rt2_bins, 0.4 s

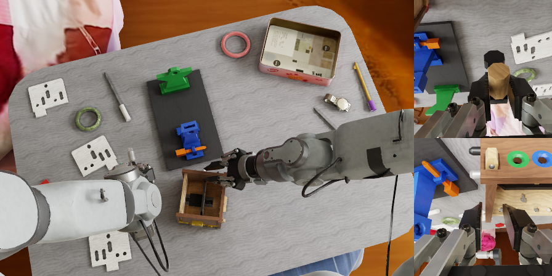R 393 -14 129, 26 66 -71, -93 37 0, 25. L 435 147 194, 50 0 -87, 0 100 0, 16. Camera 106 63 1254, 31 -9 -95, -26 -97 0

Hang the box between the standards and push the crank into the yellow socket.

0 131 135 119 128 128 128 191 128 128 128 128 128 128 255
